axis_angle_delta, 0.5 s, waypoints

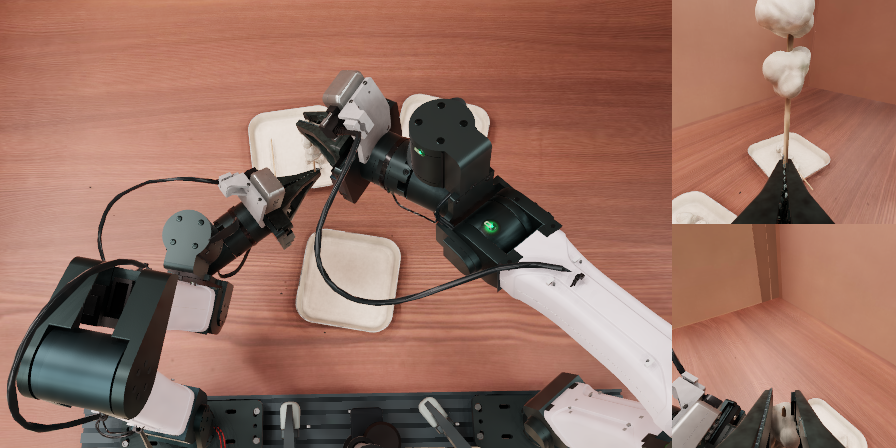R 324 63 318, 55 81 -22, 83 -56 -2, 13. L 319 69 182, 58 -81 5, -81 -58 2, 1. Camera 19 28 894, 31 1 -95, -2 -100 -2

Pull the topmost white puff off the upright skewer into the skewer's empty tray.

right position: -0.1 -0.4 5.9; rotation: 0.58 -0.81 0.08 1.8; gripper: 1.1
left position: 0.1 0.1 0.1; rotation: -0.01 -0.89 0.46 0.2; gripper: 0.0
